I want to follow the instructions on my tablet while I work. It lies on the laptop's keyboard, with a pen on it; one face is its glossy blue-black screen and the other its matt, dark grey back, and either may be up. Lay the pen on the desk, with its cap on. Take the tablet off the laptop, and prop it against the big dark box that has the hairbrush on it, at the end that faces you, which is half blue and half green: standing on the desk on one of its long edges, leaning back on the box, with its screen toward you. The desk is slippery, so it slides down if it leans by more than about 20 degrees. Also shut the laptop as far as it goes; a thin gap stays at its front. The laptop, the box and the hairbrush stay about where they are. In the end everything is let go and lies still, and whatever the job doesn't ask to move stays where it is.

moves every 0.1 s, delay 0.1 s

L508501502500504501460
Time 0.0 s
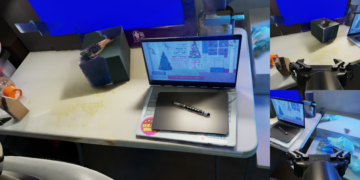C546 R587628314490560579599501512102e546587176 L352625370544559568584501445102e330591229

L515502505500508503460
L531505510500516505460e477471523
L543507513500521507462e471465536
L552509516500526509474
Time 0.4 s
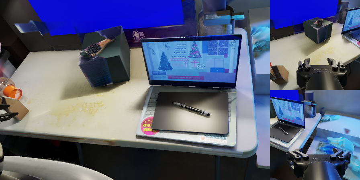C546 R587628314490560579599501512102e546587176 L362626373551561561574506432056e325586236

L556509518501529510486
L559509519501530510500
L558509518500529510500
L558509519500529510500
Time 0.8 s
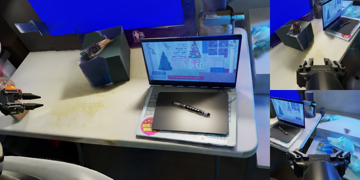C546 R587628314490560579599501512102e546587176 L386629380562569538539515409037e315578263

L558509520500529510500
L560509518500529510500
L562509517500528510500
L563510515500526509500
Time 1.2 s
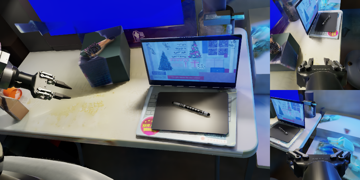C546 R587628314490560579599501512102e546587176 L412633386562578512496518402037e316573300

L564510513499525508500
L564511509498522507500
L565511507498519506500
L564512502497515505500e554485559
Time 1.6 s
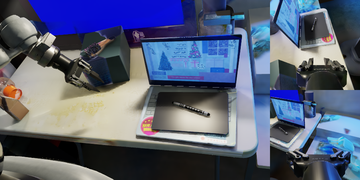C546 R587628314490560579599501512102e546587176 L440637390553584491461515409037e332569333

L564513499497513504500e557484552
L563512496497509503500
L564511492496506502500
L565512488495504501500
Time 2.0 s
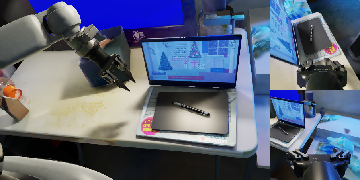C546 R587628314490560579599501512102e546587176 L467642387546586478445508417037e355565353

L566512487495503500500
L563514487495502500500
L561515487496501500500e556501517
L550523488497501500500e547502512
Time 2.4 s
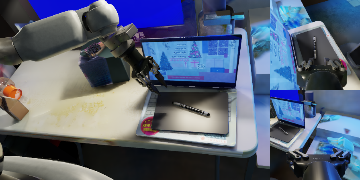C546 R587628314490560579599501512102e546587176 L493647380545584470441502419037e377568363

L537531488
L523531491
L514526490
L506513497e509498501
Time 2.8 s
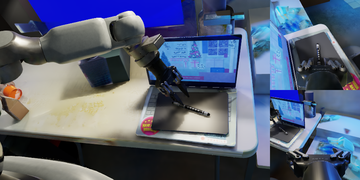C546 R587628314490560579599501512102e546587176 L507658374544584468440501420037e391571366

L502505499e506494501
L500499502
hold
hold
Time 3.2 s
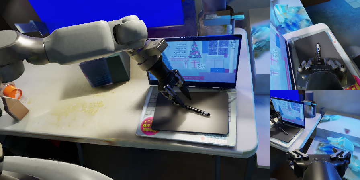C546 R587628314490560579599501512102e546587176 L508660374544584468441501420037e392570366

hold
L501501500
L501503499500499500500
L501504498
L501505496499498501500e503493500
L501506496e503491500
L500504498
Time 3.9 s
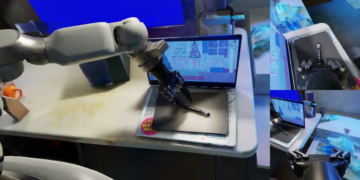C546 R587628314490560579599501512102e546587176 L509662373545584469443500418037e393569366

L500504498
L501504498
L502505497
L501505497e504493500
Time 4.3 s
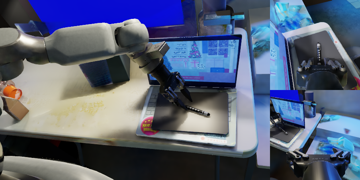C546 R587628314490560579599501512102e546587176 L509663373544584469443500418037e394568366

L501505498e504491500
L500505500
L501505500
L501504499
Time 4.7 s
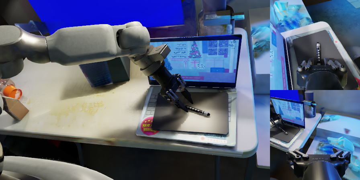C546 R587628314490560579599501512102e546587176 L509664373544584469442500418037e395567366

L501505499
L501506499
L501506499e504494500
L500506499e504493500
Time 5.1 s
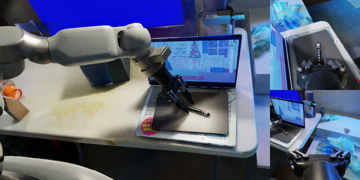C546 R587628314490560579599501512102e546587176 L510666372544584469443500418037e396567366

L500500500
hold
hold
hold
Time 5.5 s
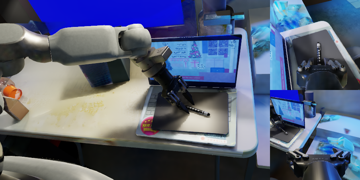C546 R587628314490560579599501512102e546587176 L510666372544584469443500418037e397566366

hold
R496502506499501500467 L500500499500500500463
R491504511499501501467 L500500500500500500463
R479506523498501502475e516485507 L500500500500500500474
R474510531497503503493e523482511 L500500500500500500490
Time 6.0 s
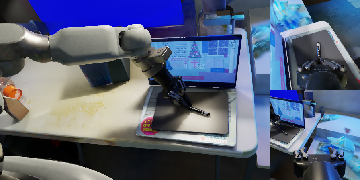C546 R586629317492561579600502509073e548587178 L510666372544584469442500418010e397565366

R464515538495502503500 L500500500500500500490
R461516542495503504500 L500500500500500500490
R458513546496502504500e545487536 L500490500
R459515544496502503500 L500480500
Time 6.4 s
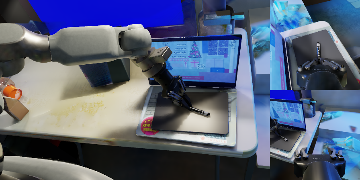C546 R575634333494565576600507502070e561583186 L510666372544584469443500418010e396565366

R459517543495502503500 L486469502e482477496
R459516544495502504500e548484562 L470464503
R460514545495502503500e545480571 L449478506500498500490
R461517543495503503500 L438493503
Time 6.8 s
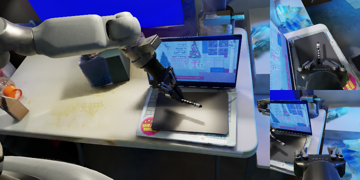C546 R560640351494569572599513496070e580578208 L502654374545584470443501418010e388558364

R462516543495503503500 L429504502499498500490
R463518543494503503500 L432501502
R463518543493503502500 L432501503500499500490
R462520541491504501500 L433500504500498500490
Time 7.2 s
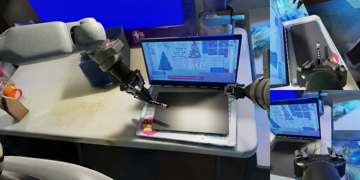C546 R546646368495574567598518488070e592572240 L475654377546584471446500416010e365556357

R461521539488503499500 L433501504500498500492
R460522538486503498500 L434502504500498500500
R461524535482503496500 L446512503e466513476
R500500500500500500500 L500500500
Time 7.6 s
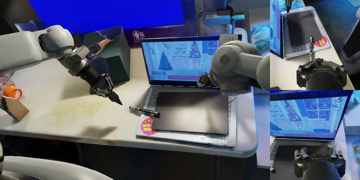C546 R530656382498586552597514479070e591568274 L448655380546584472448501415000e348556347

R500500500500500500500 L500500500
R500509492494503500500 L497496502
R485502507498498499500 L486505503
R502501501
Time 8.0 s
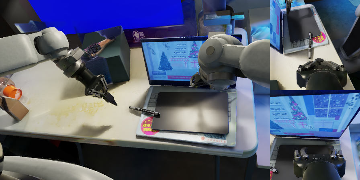C546 R528657383499587548597513479070e588567283 L445656381547584472448501414000e345558346

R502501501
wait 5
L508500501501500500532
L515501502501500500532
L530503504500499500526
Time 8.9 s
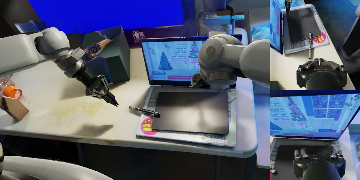C546 R528657383499587549597513479070e588567283 L447656381546584473448501415014e346558347

L540504506499498499509
L540509504
L533514502
L522517499
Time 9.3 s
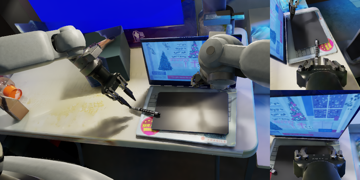C546 R528657383499587549597513479070e588567283 L462659382547584473449501414032e355559353

L514516498
L505509499
L502503500
hold
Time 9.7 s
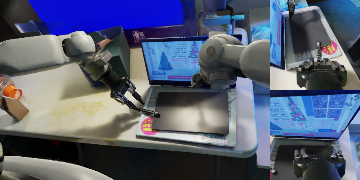C546 R528657383499587549597513479070e588567283 L466664380547584473449501414032e359561356

hold
L501502501
L502503500
L503504498
L503505498
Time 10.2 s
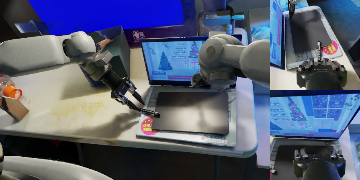C546 R528657383499587549597513479070e588567283 L467664381548584473449501414032e360561356

L502504498
L502504498
L502504498
L502505498
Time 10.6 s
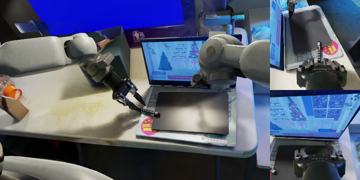C546 R528657383499587549597513479070e588567283 L467666380548584473449501414032e360562356

L502504498
L503504499
L503504499
L502504499
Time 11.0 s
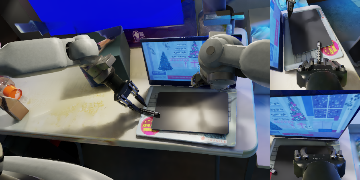C546 R528657383499587549597513479070e588567283 L468667379548584473449501414032e361563357

L501505500
L500505500
L500504501
L500504501
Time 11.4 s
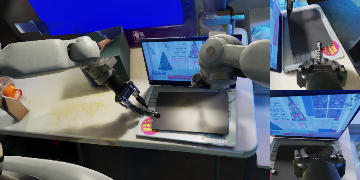C546 R528657383499587549597513479070e588567283 L469668379548584473449501414032e361563357

L500500500
hold
L500499500
hold
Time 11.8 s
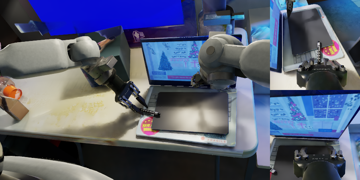C546 R528657383499587549597513479070e588567283 L469668379548584473449501414032e361563357

R498500501498500500500 L500499500500500500468
R496500502 L500499500500500500468
R493499506496500499500 L500499500500500500478
R491500507494500498500 L500499500500500500490
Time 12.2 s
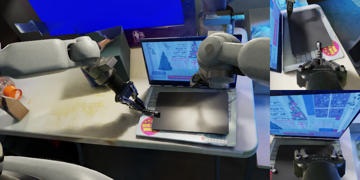C546 R527658383499589546597512478070e587567286 L469668379548584473449501414011e361563357

R487499512493500497500 L500500500500500500490
R485499513492501497500 L500500500500500500490
R482500516491501497500 L499491500
R481502517489500497500 L499482500
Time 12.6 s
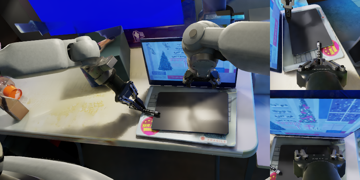C546 R522659386502594535597507476070e581564298 L469668379548584473449501414011e361563357

R483506517491500497500 L484482505501500502490
R486508518494501497500 L469488509503500504490
R492512511496501498500 L457496512504499506490
R496515507 L456500510503500507490
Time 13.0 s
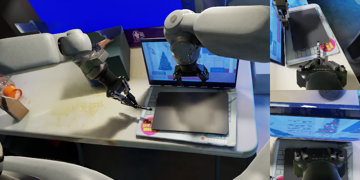C546 R516662391505597523597501476070e571564311 L460662381544586475449501414011e357559354

R499513504e497512504 L457503510503500507490
R497509502e498510503 L458504511503500507490
R498503501 L470512507502500504490
L484521505501500502490
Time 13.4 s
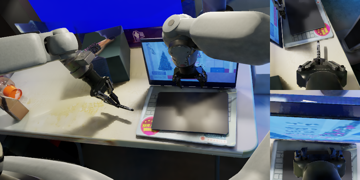C546 R515666393506597522597500475070e569567313 L444663386536591479449500414011e351557350

L493522502
L497519501
L500510501
L499505501
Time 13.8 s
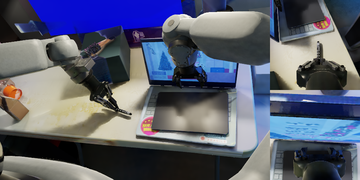C546 R515666393506597522597500475070e569567313 L441670386535591479449500414011e351559350

L500501502
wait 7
R500502501499500501500 L500500500501500500518
R500504501498500501500 L500500500501500500518
R499505501 L500499499500499500515
